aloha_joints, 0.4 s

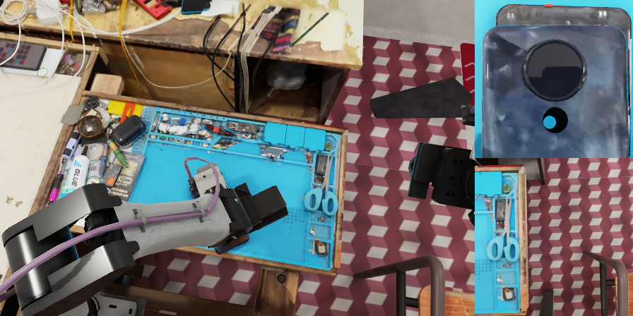R joints -13 73 91 -79 -6 -10, 271 -295 322, 48 -1 -88, -2 -100 0, 90. L joints -54 109 58 -37 -28 -88, 247 42 26, 40 25 -88, 56 -83 1, 90. Camera 53 -37 798, 37 6 -93, 16 -99 0
[-0.951, 1.902, 1.011, -0.652, -0.490, -1.533, 1.00, -0.226, 1.276, 1.582, -1.381, -0.098, -0.180, 1.00]

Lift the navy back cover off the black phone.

[-0.951, 1.902, 1.011, -0.650, -0.490, -1.533, 0.95, -0.226, 1.276, 1.582, -1.381, -0.098, -0.180, 1.00]
